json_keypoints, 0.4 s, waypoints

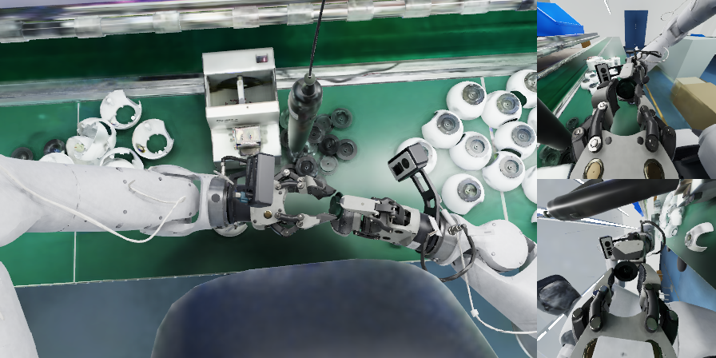R 292 -104 181, 32 92 21, -11 25 -96, 41. L 295 -87 186, -10 -99 10, -99 10 0, 26. Camera 185 10 904, 21 -1 -98, -7 -100 0
{"right": {"points": [253.3, -214.8, 156.2, 295.3, -111.8, 210.5, 288.4, -96.2, 151.6]}, "left": {"points": [307.0, 32.1, 173.3, 272.5, -84.4, 185.6, 317.8, -88.9, 185.4]}}

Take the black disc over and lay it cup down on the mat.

{"right": {"points": [254.0, -215.1, 156.1, 295.1, -110.4, 205.1, 289.5, -97.7, 156.4]}, "left": {"points": [306.9, 32.4, 172.8, 276.8, -84.6, 185.6, 314.0, -88.2, 185.4]}}
